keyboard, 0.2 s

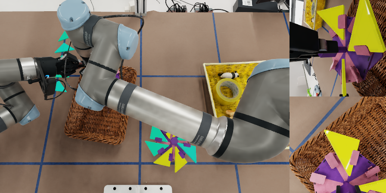R -163 653 337, 0 100 0, -75 0 -66, 27. L -241 660 388, 77 50 40, -44 87 -24, 5. Camera 812, 1 94 35, 100 -1 0

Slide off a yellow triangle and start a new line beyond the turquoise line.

R> x27 L> a7 r5 s3 x5
